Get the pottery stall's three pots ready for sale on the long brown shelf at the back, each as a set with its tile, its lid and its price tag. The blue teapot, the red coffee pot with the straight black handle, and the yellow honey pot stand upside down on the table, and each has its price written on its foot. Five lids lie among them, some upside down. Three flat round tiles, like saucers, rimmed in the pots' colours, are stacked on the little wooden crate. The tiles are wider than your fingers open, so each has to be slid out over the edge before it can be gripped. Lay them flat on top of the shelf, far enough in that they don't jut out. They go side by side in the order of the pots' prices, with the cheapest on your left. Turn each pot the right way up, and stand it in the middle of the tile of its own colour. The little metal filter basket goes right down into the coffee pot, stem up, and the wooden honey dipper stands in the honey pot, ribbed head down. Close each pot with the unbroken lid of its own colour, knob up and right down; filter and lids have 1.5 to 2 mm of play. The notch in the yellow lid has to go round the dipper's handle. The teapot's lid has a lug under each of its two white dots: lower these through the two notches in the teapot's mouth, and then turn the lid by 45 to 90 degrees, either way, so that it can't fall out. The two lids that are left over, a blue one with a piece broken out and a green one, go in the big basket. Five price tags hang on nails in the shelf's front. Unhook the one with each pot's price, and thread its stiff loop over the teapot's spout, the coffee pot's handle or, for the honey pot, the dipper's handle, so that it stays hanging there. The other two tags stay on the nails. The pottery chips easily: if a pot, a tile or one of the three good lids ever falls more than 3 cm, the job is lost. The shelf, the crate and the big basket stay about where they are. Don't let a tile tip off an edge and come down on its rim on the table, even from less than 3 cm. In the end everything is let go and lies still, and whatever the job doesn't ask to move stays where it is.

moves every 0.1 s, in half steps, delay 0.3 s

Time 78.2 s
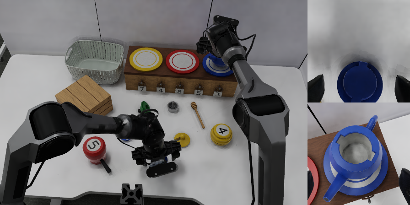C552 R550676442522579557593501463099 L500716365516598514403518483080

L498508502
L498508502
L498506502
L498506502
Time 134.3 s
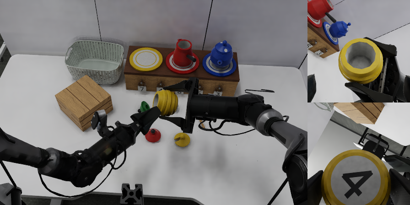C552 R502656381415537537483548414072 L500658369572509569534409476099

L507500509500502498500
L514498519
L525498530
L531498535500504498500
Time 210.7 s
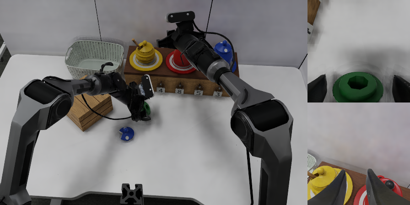C552 R508655444473538588596502528022 L491719413544587525520518404074

L500500500500500500460
L500500498500500500460
L494476503500498498460
L491452507500496498460
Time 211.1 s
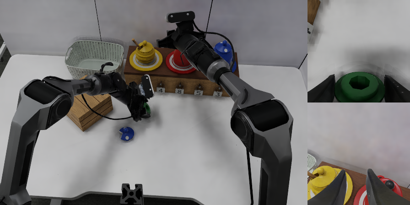C552 R508655444473538588596502528022 L491719413543587525520518404053

L469422513502486496490
L452398519503478494490
L422382527505462491490
L402378529503452490490
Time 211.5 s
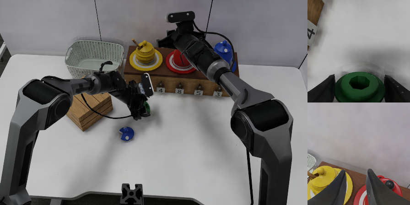C552 R508655444473538588596502528022 L490716414543586526522518404053

L390384545500444484490
L385390559498440480490
L394420588492440475490
L404442616489444473490
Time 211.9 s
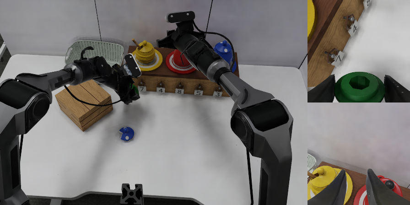C552 R508655444473538588596502528022 L477694421540582540546520414053

L412474633490448475490
L415506637488450479490
L421534620491456485490
L424548606493458491490
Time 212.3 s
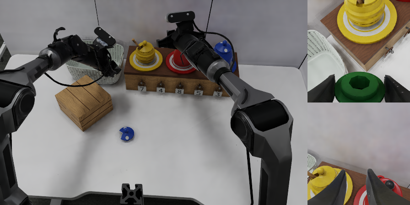C552 R508655444473538588596502528022 L462683437536579550572511431053

L453568577496472496490
L483582556498484498490
L506590542500494500490
L514590539
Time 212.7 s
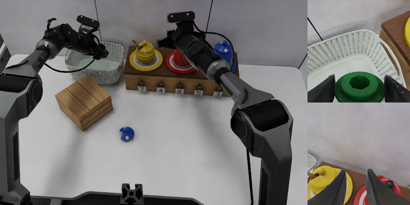C552 R508655444473538588596502528022 L449690458528579555588502452053

L520574536
L523556536
L523536534506502497490
L521520530506500497490
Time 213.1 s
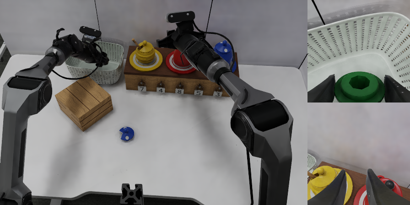C552 R508655444473538588596502528022 L448709465524581554590501457053

L516504521
L511496511
L507492505
L504490504
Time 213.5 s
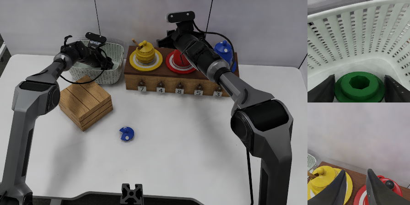C552 R508655444473538588596502528022 L451716469525580555590501457053

L504490502
L504492502
L504492502
L504492502
L502494502
L500496500
hold
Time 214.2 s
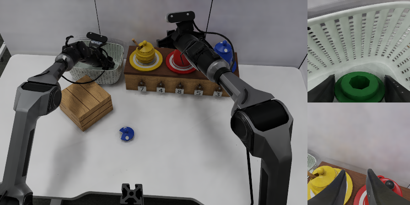C552 R508655444473538588596502528022 L452716470525579555590501457053

hold
L500496500500500500514
L500498500500500500514
L500498500500500500511
hold
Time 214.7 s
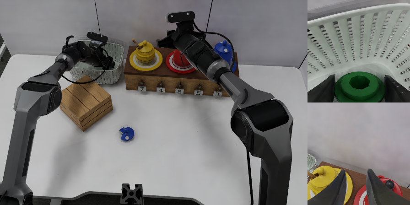C552 R508655444473538588596502528022 L452716470525579556590501457054

L489480485500500500470
L479460470500500500470
L472434460500500500482
L470418461502500500484
